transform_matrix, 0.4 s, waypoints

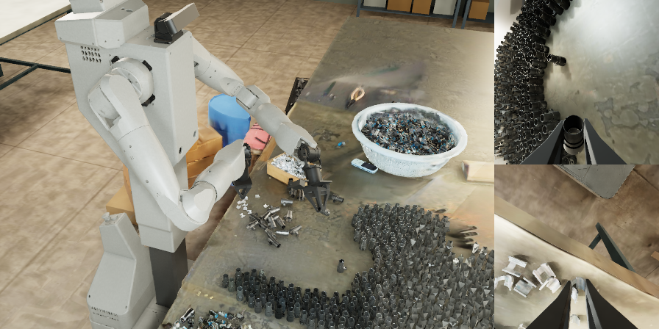R 301 117 16, 2 1 -100, -53 85 -1, 14. L 638 17 118, 42 -65 -63, -73 17 -66, 19. Camera 899 -1446 1310, -29 77 -56, 94 35 0
right matrix: -0.849 -0.528 0.021 0.301 -0.528 0.849 0.007 0.117 -0.021 -0.005 -1.000 0.016; gripper: 0.014
left matrix: -0.540 -0.729 0.421 0.638 -0.741 0.173 -0.649 0.017 0.400 -0.662 -0.634 0.118; gripper: 0.019

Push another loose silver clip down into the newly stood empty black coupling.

right matrix: -0.849 -0.528 0.008 0.294 -0.528 0.849 0.007 0.113 -0.011 0.002 -1.000 0.017; gripper: 0.010
left matrix: -0.430 -0.763 0.483 0.658 -0.693 -0.064 -0.718 -0.028 0.579 -0.644 -0.501 0.113; gripper: 0.016
